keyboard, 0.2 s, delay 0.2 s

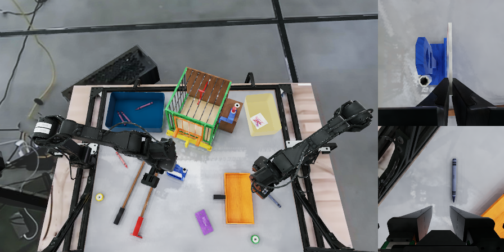R 321 972 171, 12 98 -13, -75 1 -66, 30. L -97 923 218, 38 91 -15, -37 0 -93, 2. Camera 1026, -1 92 40, 100 1 0

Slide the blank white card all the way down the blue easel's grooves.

L> d1 f3 q1 x2
